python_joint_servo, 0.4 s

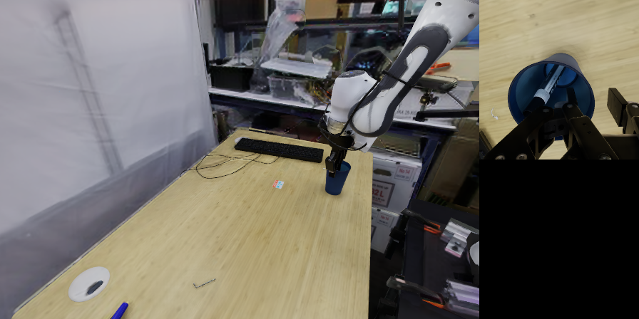R joints -19 11 1 -145 -15 158 2, 436 -152 117, -2 -10 -99, 14 99 -10, 38. Camera 309 627 599, 49 -70 -51, -83 -56 -2
arm.servo_j([-0.330, 0.201, 0.011, -2.535, -0.256, 2.759, 0.028])
arm.gripper.move(0.038)

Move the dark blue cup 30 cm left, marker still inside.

arm.servo_j([-0.320, 0.227, 0.000, -2.529, -0.277, 2.782, 0.067])
arm.gripper.move(0.000)
